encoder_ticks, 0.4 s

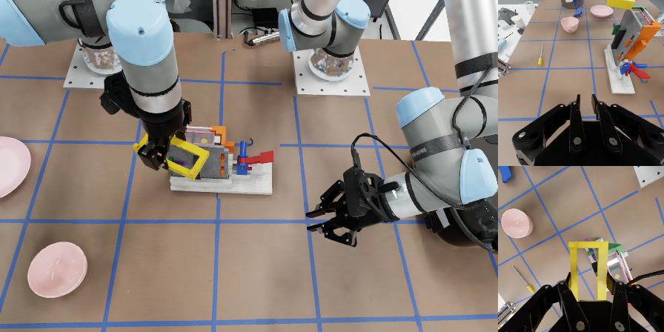R joints 107 -82 97 -105 -91 133, 482 -96 236, -1 0 -100, -89 45 0, 68. L joints -77 -111 -97 -73 52 108, 611 203 171, -2 -64 -77, -100 4 0, 27. Camera 826 17 823, -47 7 -88, 2 100 7
3265,1112,3154,851,1016,3564,68,1171,785,946,1215,2636,3280,27

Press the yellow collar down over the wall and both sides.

3346,1067,3220,825,1011,3370,28,1171,785,946,1215,2636,3280,28
